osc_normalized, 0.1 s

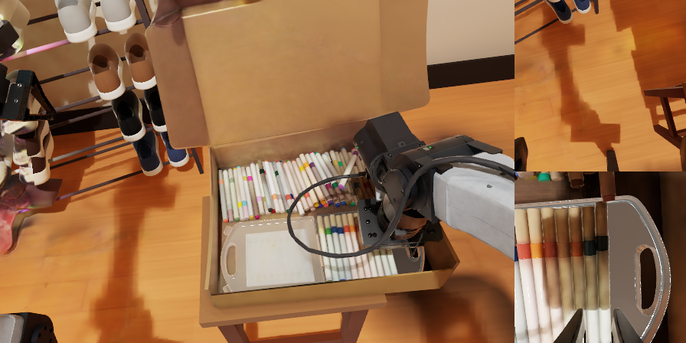R 272 -187 63, 27 -1 -96, 19 -98 6, 19. L 279 361 279, 47 3 -88, 4 -100 -1, 98. Camera -35 -98 589, 60 21 -77, 20 -97 -11

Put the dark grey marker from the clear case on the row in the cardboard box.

[-0.002, 0.003, -0.054, -0.001, 0.007, 0.001, 0.63, 0.000, 0.000, 0.000, 0.000, 0.000, 0.000, -1.00]
